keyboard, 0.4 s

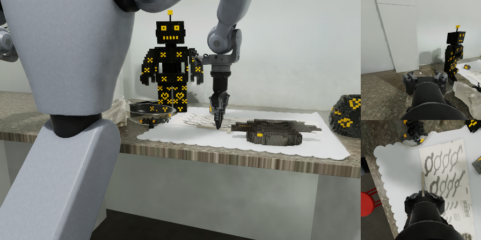R 132 252 937, -1 100 0, 51 0 86, 9. L -464 49 1199, 50 29 81, 85 1 -53, 90. Camera 270, 0 24 97, 100 0 0

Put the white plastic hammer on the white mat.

R> d3 r33 w10 x9
